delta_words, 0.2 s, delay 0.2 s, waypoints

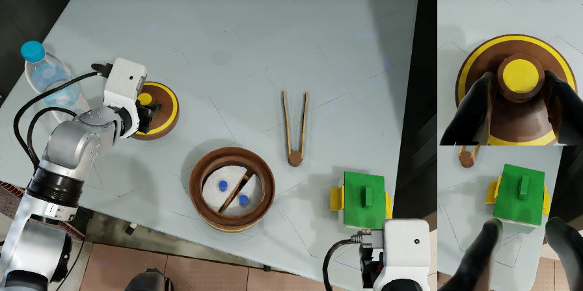R 233 566 124, 12 62 78, 99 -14 -4, 34. L -133 593 372, 26 67 70, 93 1 -35, 36. Camera 681, 0 90 44, 100 0 0

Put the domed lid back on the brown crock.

R right 0 tipright 1 open 1 L right 26 up 79 near 56 cw 15 close 36
